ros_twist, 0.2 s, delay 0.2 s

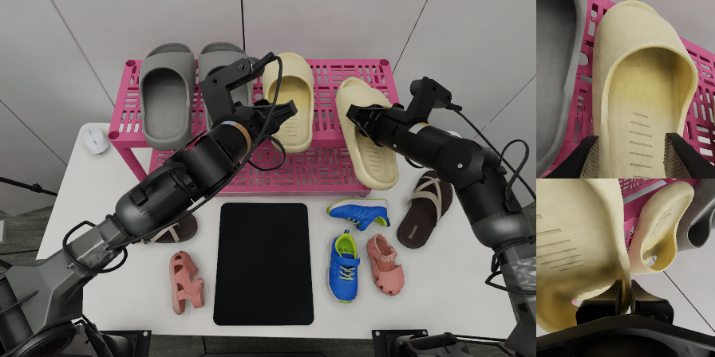R 392 -172 378, 75 44 -49, -9 80 59, 8. L 373 3 398, 78 -30 -55, 5 -85 53, 34. Camera 2 -3 866, 46 -1 -89, 0 -100 1

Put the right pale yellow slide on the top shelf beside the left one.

right_twist: {linear: {x: 0.099, y: -0.002, z: -0.003}, angular: {x: -0.15, y: 0.04, z: -0.10}}
right_gripper: {position: 0.000}
left_twist: {linear: {x: -0.050, y: 0.089, z: -0.007}, angular: {x: 0.18, y: 0.15, z: -0.15}}
left_gripper: {position: 0.041}
